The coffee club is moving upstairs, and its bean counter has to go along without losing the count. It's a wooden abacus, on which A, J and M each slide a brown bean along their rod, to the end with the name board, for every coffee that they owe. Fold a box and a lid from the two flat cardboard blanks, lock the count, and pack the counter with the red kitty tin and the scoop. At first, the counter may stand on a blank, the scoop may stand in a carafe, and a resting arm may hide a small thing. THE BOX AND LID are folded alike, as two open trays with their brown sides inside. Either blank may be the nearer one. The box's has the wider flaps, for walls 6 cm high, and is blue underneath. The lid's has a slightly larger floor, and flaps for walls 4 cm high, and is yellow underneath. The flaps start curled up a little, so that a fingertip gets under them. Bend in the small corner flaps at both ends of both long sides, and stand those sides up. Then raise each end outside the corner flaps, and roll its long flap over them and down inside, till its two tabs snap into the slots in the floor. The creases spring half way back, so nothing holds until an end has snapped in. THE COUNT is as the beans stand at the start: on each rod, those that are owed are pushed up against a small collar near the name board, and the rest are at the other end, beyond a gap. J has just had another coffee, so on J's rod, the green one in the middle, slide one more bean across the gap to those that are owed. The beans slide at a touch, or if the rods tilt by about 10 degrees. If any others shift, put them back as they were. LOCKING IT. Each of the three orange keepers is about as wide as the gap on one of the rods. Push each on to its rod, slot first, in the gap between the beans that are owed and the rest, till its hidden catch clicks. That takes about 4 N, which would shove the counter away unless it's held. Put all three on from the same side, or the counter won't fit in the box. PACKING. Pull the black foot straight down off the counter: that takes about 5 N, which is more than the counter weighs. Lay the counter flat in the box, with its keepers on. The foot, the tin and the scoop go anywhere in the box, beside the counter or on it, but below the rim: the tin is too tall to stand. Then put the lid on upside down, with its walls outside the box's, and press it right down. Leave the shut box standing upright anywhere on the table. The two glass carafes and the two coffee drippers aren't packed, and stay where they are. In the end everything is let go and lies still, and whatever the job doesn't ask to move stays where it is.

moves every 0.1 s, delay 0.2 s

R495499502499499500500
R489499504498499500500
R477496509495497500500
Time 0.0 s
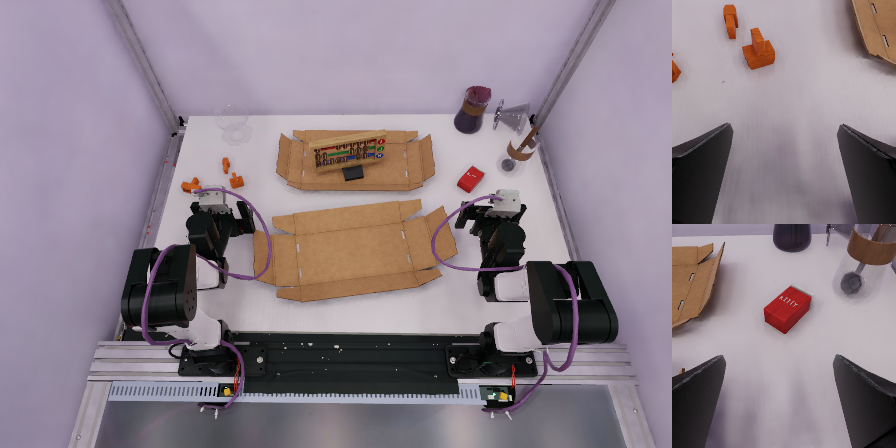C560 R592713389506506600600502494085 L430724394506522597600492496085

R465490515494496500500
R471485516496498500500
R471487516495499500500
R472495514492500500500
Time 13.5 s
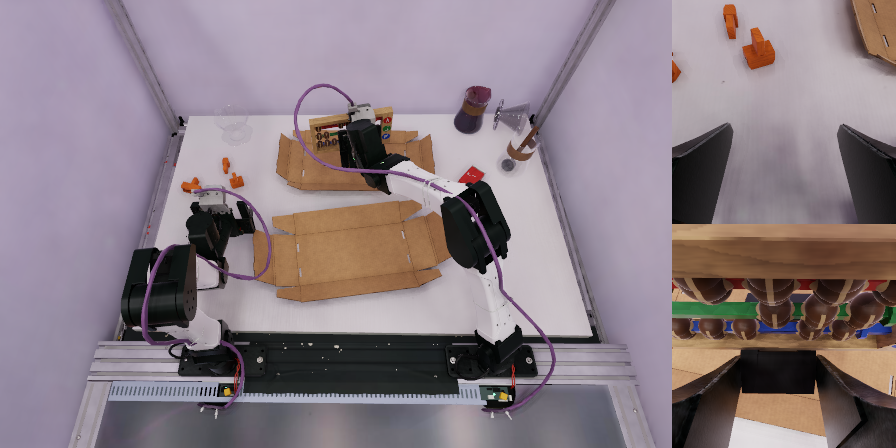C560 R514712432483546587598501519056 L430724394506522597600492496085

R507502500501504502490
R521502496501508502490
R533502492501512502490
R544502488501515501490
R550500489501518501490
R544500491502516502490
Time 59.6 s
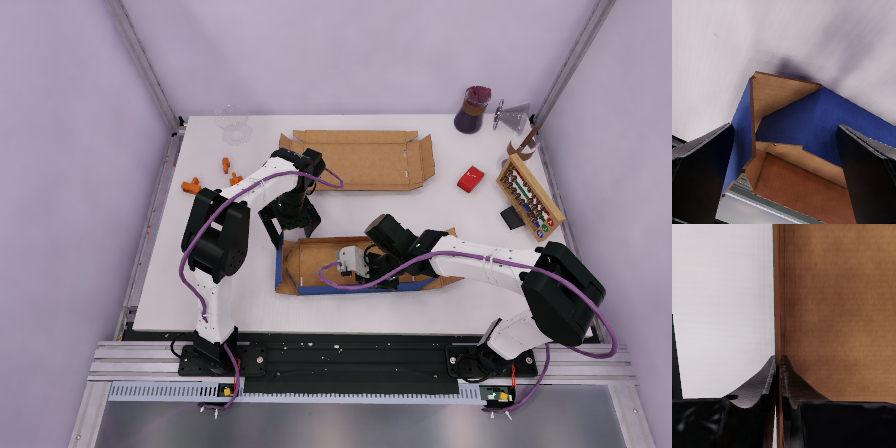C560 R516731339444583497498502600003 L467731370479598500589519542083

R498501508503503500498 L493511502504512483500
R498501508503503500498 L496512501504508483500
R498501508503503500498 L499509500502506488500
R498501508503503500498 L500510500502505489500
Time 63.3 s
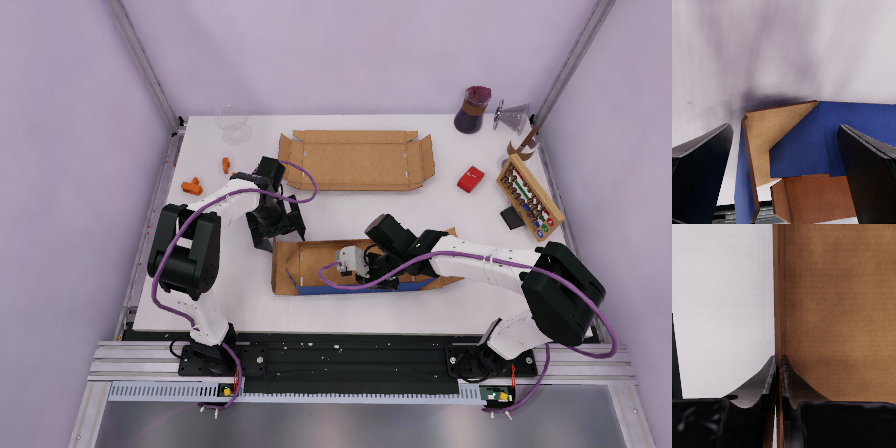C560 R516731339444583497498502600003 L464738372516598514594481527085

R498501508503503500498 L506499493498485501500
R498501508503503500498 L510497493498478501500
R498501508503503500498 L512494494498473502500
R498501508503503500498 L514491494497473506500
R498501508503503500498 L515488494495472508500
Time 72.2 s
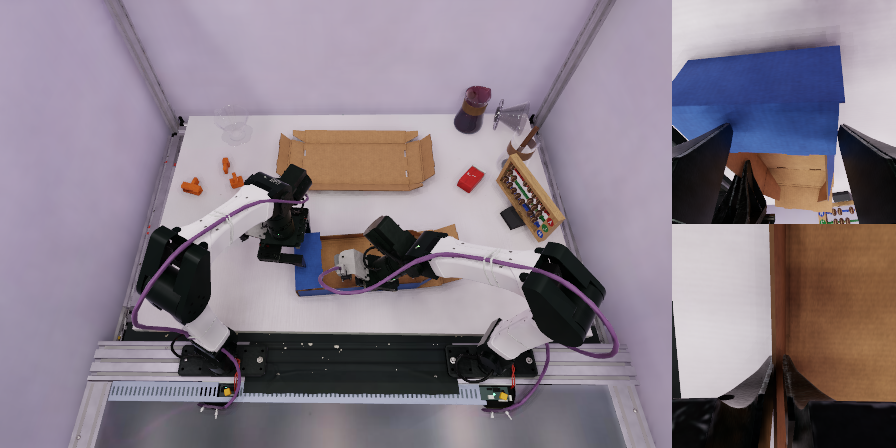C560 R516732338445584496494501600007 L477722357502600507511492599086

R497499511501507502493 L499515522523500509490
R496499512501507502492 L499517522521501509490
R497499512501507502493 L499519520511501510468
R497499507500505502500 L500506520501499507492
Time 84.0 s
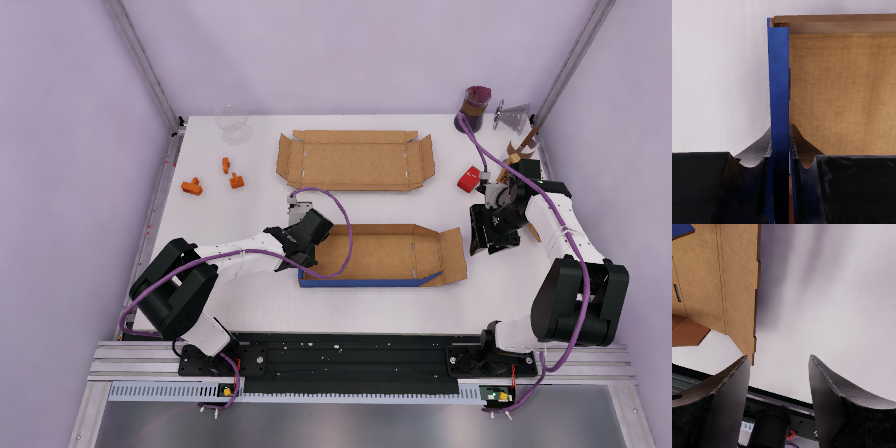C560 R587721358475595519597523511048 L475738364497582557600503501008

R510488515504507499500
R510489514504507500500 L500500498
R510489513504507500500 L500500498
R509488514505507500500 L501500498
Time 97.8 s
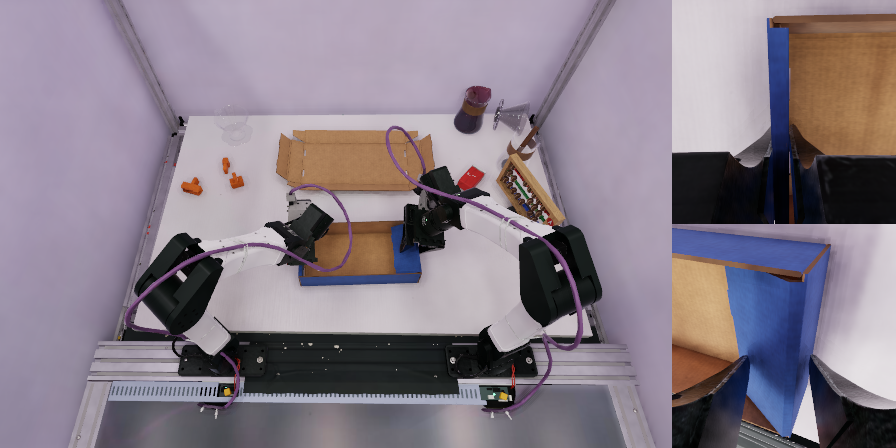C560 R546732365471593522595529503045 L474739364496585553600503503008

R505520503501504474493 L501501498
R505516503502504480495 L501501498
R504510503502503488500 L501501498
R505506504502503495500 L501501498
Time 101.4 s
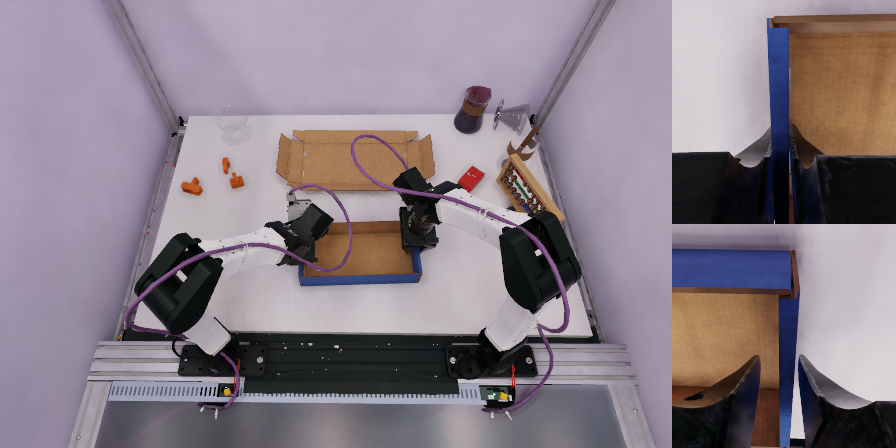C560 R549731367494597524600506501029 L474739364496585553600503503008

R521458497499497495500
R532462502501494495500
R532471502501494495500
R539478507503491495500
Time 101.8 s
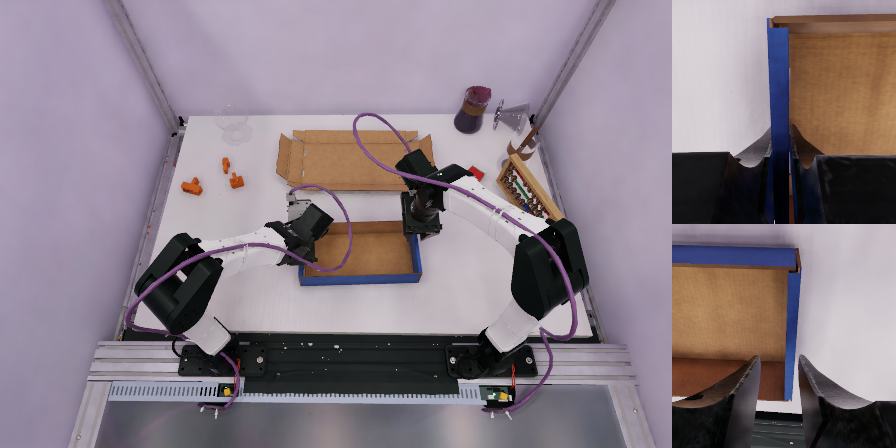C560 R550719368493597525600506504029 L474739364496585553600503503008

R541483510504488496500
R545486514505485496500
R536489511504487496500
R531491513506484497500 L500486499500497499493
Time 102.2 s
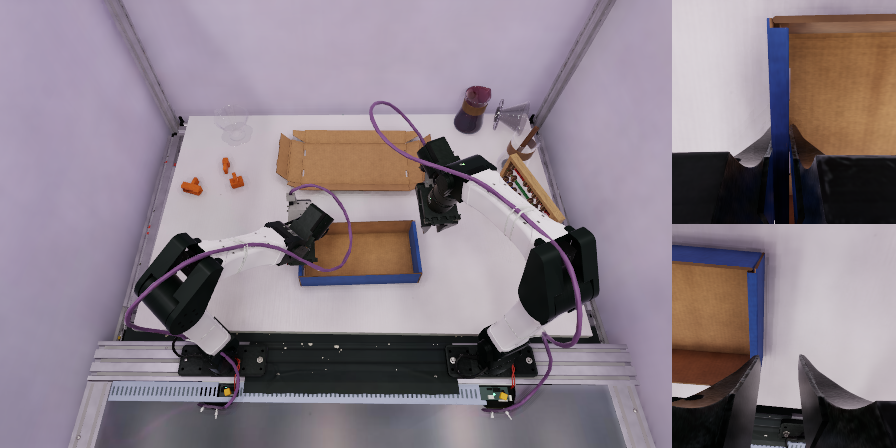C560 R561714372493596528599505510029 L474739364496585553600503503008

R526492516508481497500 L500471499500494499493
R522493517508482498500 L500465499500493500493
R518494519510481498500 L498452501501490500493
R510496520511478497500 L497443503503488499493
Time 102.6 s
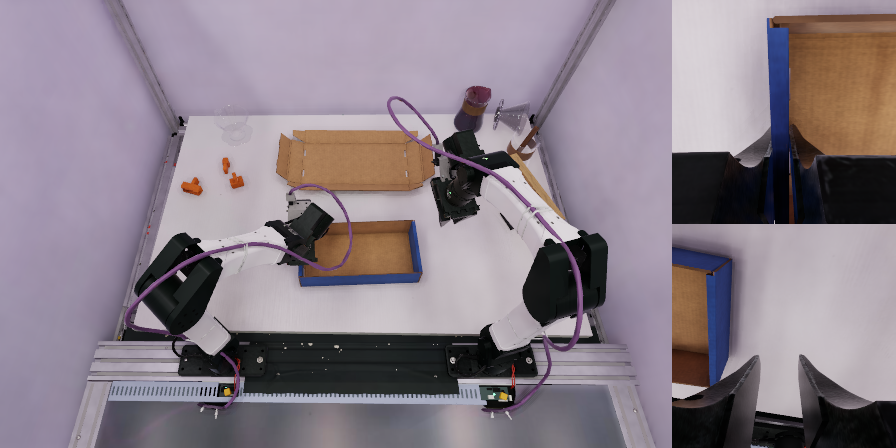C560 R570712377490594531597503523029 L474738363494586550600504504008

R504497515509481498500 L496449505505489498493
R501497517510479498500 L491450507508485497493
R501496519511478498500 L484454508508481497493
R501497522513476498500 L476457511509476496493
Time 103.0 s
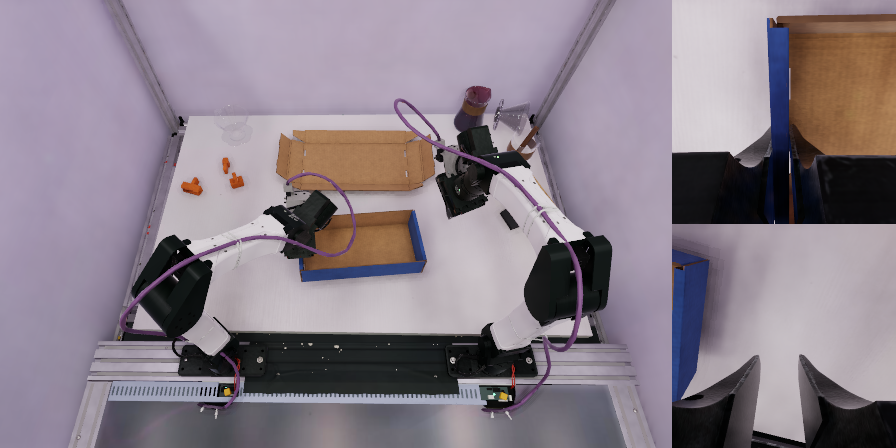C560 R571711382484592536592500540029 L474728363491588547599504511008

R501498524514474498500 L473457515511473495493
R500498525514473498500 L467460517513470494493
R499498526514473498500 L466462517513470494493
R498499527514472499500 L467462518514470494493
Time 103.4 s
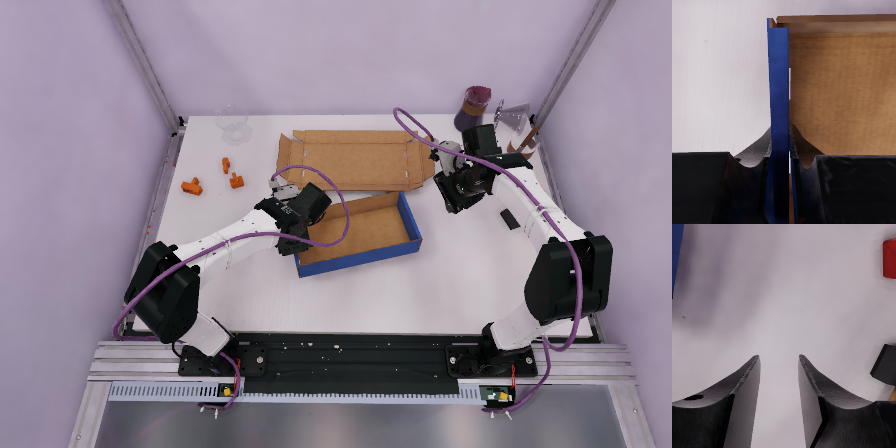C560 R571711387476588541580495559030 L468722363484587546595502530008

R497501527513472499500 L467462519514470494493
R495504527512472498500 L467462519514470494493
R493505527512472498500 L466462518514470495493
R482503527513472499500 L466462517514470495493
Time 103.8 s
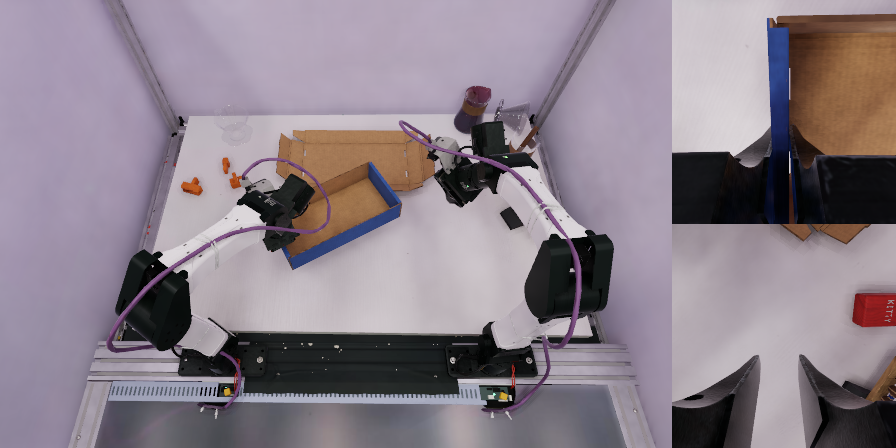C560 R570710394465583544564487576030 L460718365476586544585497553008

R473500528515472499500 L466462517514470495493
R462498527514475500500 L468463516514473496493
R454497526514478500500 L469464514513475497493
R449497523512480501500 L472466513513477498493
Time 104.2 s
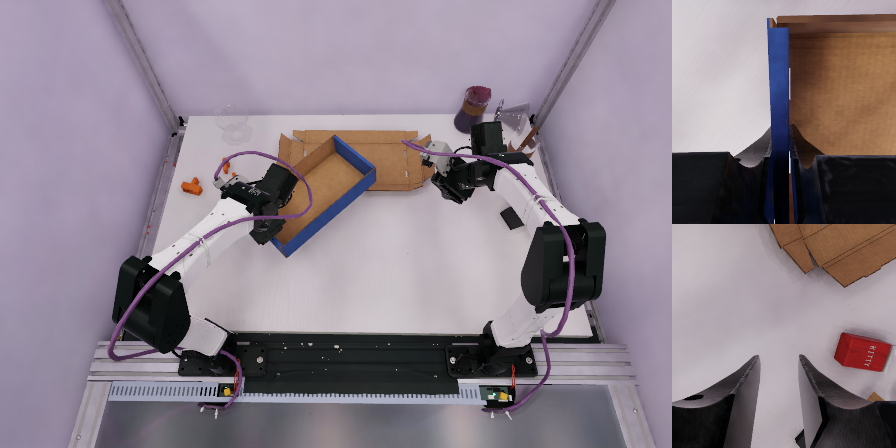C560 R565712400456579542544479587030 L452714367469586541569491572008

R448498521511482501500 L473467512512479498493
R451498521510484501500 L473467512512479499493
R451499521510485500500 L473467512512479499493
R462498517509488501500 L477469511512483500493
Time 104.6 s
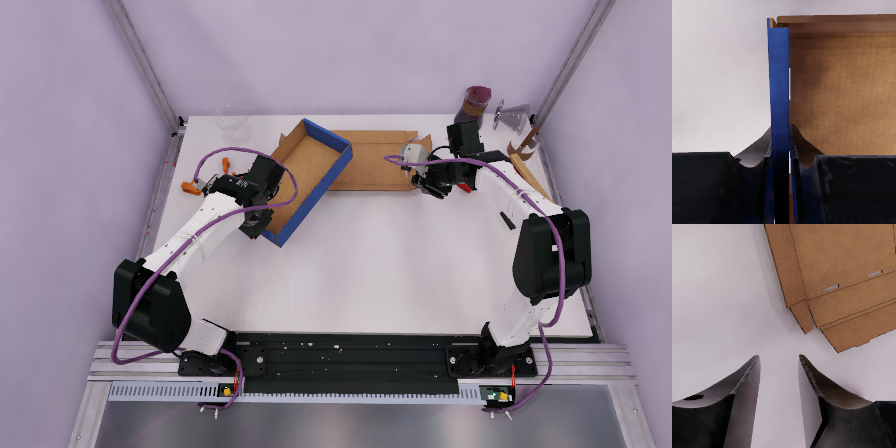C560 R550713404447576539527471592030 L446711368465586537555487582008

R463504517508489501500 L483474509511488501493
R464509517508489501500 L487477507509492502493
R461513519508489500500 L489478507509494502493
R467510515507491500500 L489478507509494502493
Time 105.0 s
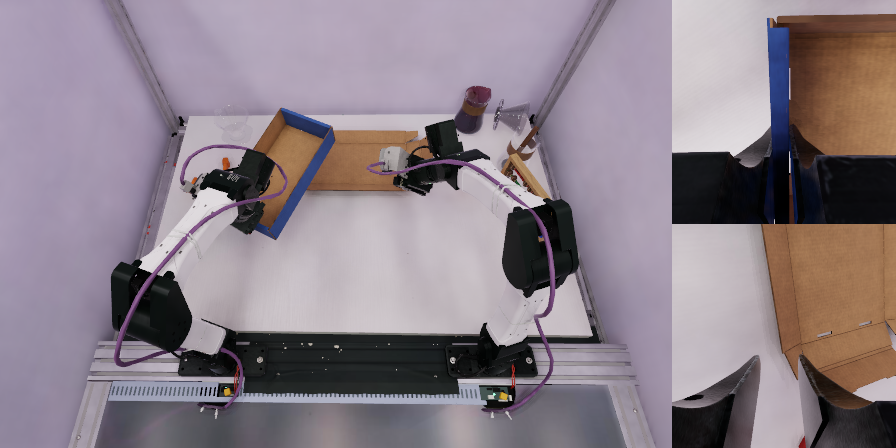C560 R539715407443573537516466593030 L443709369463586536546484587008

R474510514506493501500 L489477508509494502493
R481508514506495501500 L489477508509495502493
R483510515506496502500 L490477508509495502493
R483512513505496501500 L490477508509495502493
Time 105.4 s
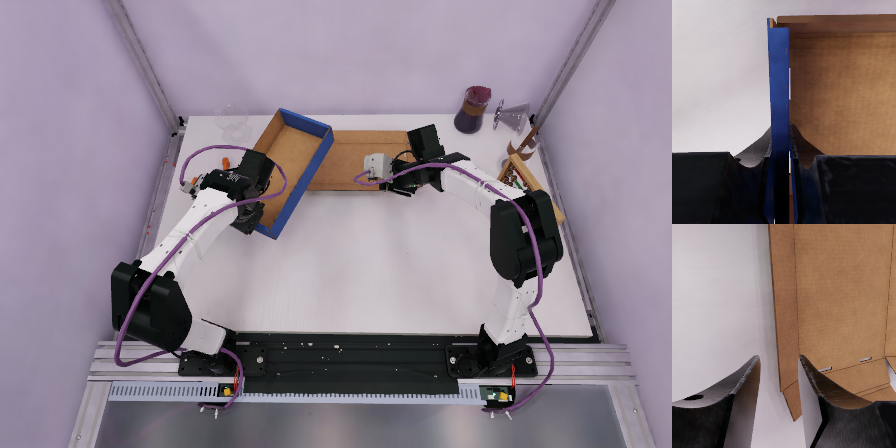C560 R531720409441573535509463592030 L443709369463586535546484587008

R484510511504496501500 L490477508509495502493
R486508509504496501500 L490477508509495502493
R487507508503497501500 L490477508509495502493
R488506507503497501500 L490477508510495502493
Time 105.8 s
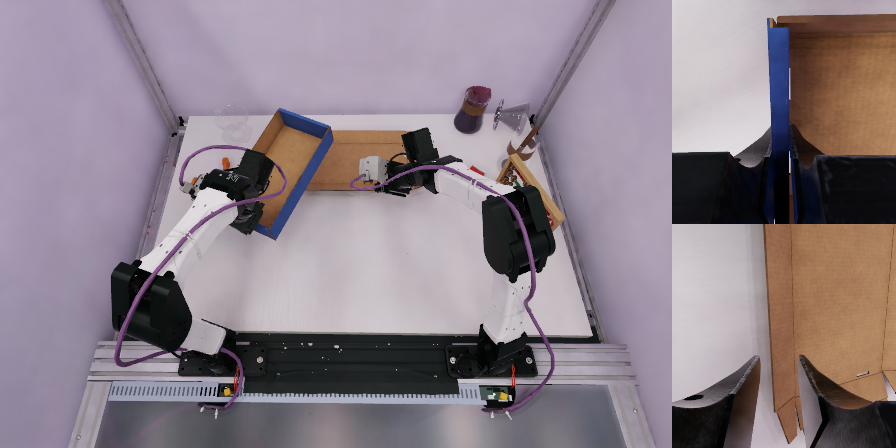C560 R528724411440572535506461592030 L443709369463586535546484587008

R488507507503497501500 L491479508509496502493
R488507506502497501500 L493485505507497502493
R490506506502497501500 L495491503504498502493
R491504505 L496494503503498502493
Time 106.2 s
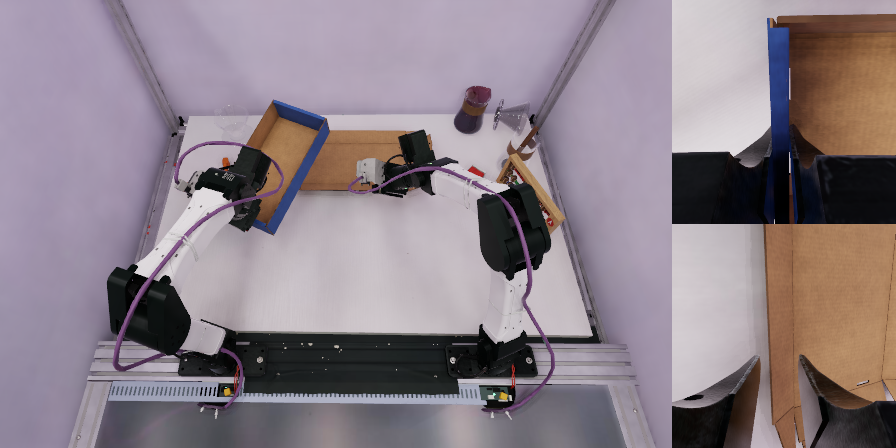C560 R526726412439571535505460591030 L442705370461584539544480588008

R492501504 L496494503503498502493
R493499504 L496494503503498502493
R493499504 L497494503503498501493
R493500504 L497494502503499501493
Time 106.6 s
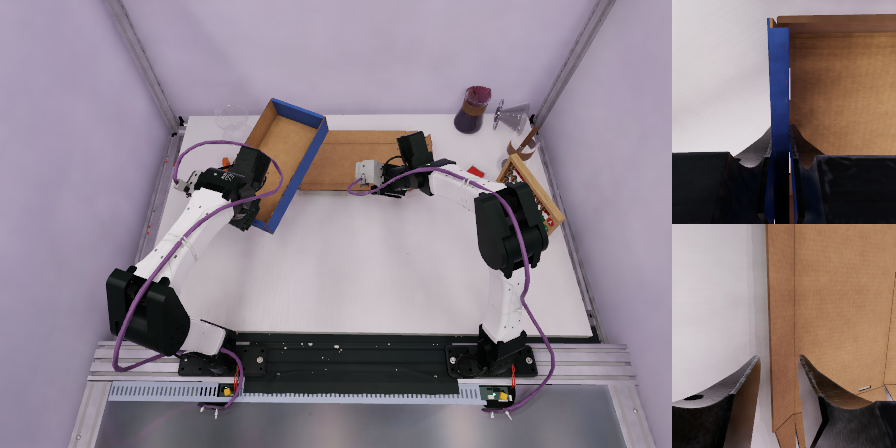C560 R526727412439571535504459591030 L441705370461583539543479588008

R493500504 L497494502503499501493
R493500504 L497494502503499501493
R493500503 L497494502503499501493
R493500504 L497494502503499501493
R494500503 L497494502503499501493
R496499503 L497495502
R496498504 L498496502
R496498503 L499497502
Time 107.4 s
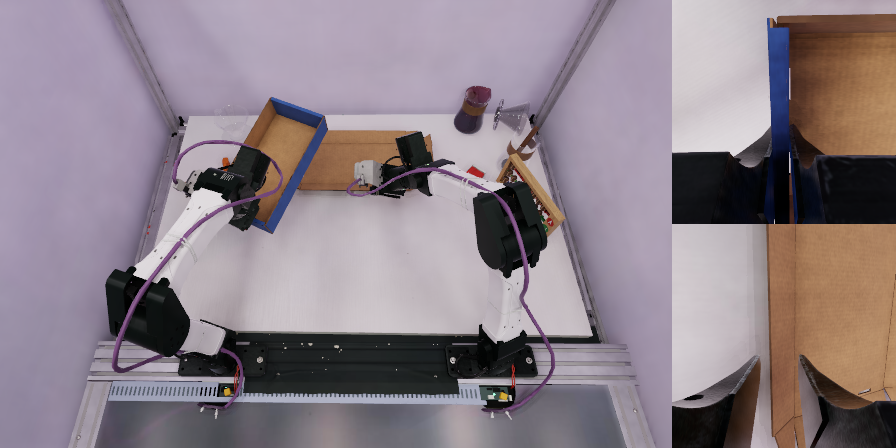C560 R525728412438571534504459591030 L441704370460583540543478588008

R496498503 L499499502
R496498503 L500499502
R496499503 L500499502
R496498503 L500499502
R497499503 L500499502
R497500502 L500499502
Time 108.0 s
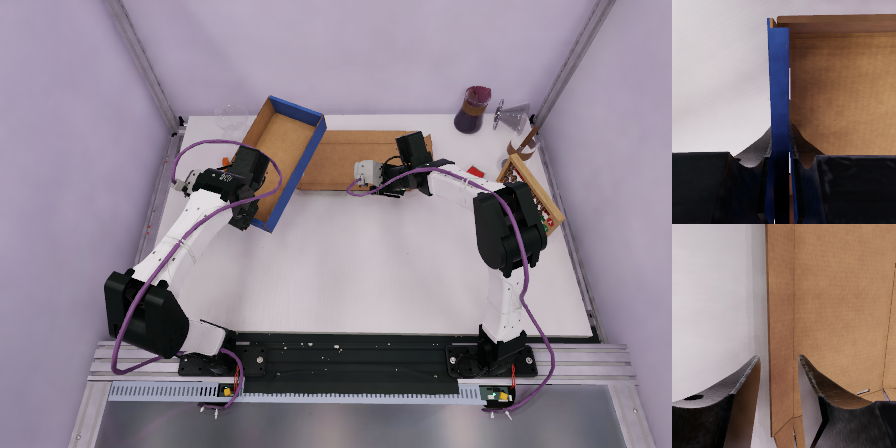C560 R525727412438571534504459591030 L441703371460582540543478588008

R497500502 L500499502
R497500502 L500499502
R498500502 L500499502
R497500502 L500499502
R497500502 L500499502
R498500502 L500499502
R498500502
R498500502
R498500502
R498500502
R498500502
R498499502
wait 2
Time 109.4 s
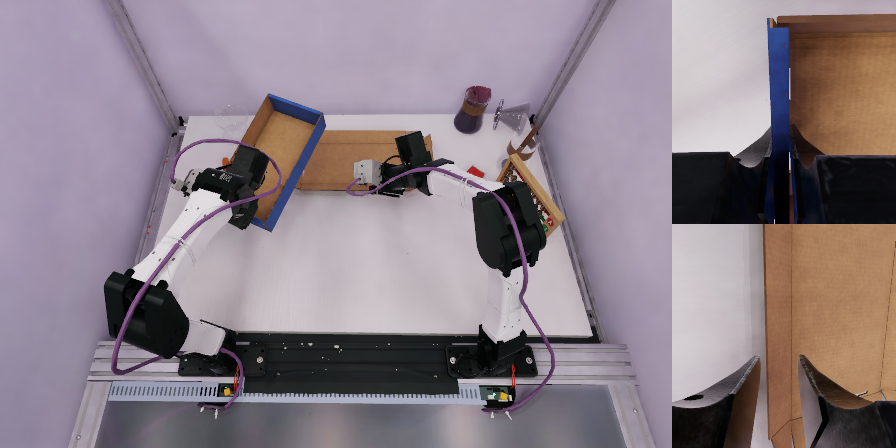C560 R524727413438570535503458591030 L441703371460582541542477588008

hold
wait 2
R493506502500500500510
R486510505500500500510
R487510505500500500507
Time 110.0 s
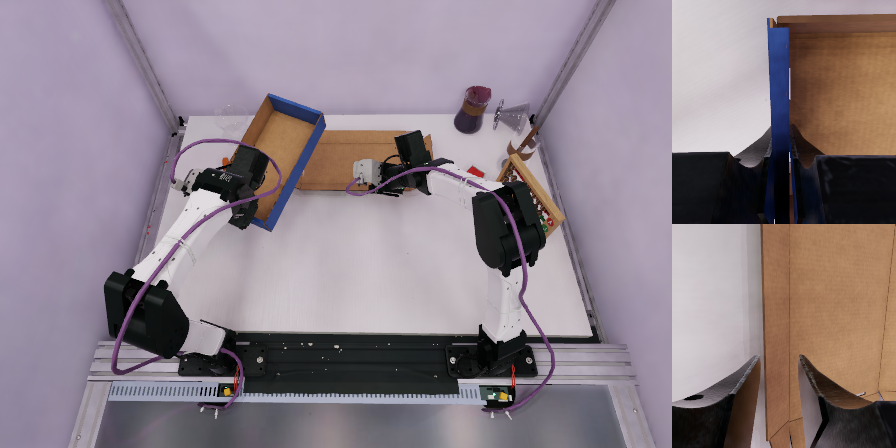C560 R524727413437570535503458591032 L441703371460582541542477588008

R488511505
R492509506
R496505508
R496506508500503500500
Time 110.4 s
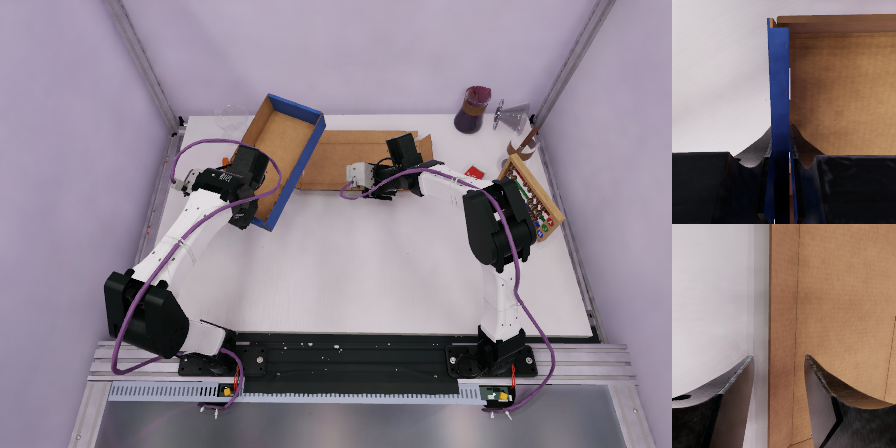C560 R519731414436570532500458591039 L441703371460582541542477588008

R497507507500503499500
R497507507500504499500
R498505505500504499500
R499505504499504499500
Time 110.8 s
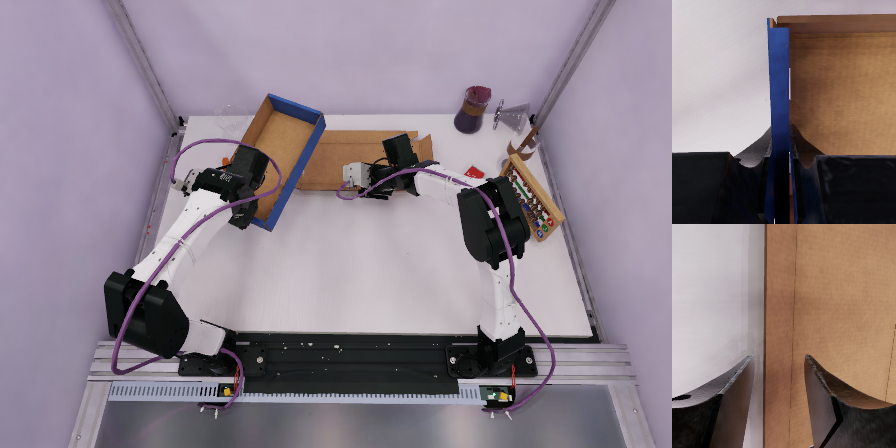C560 R516733416436570532500458591039 L441703371460582541542477588008

R500505506500504499500
R500506508500504499500
R500507506500504499500
R501506504499504499500
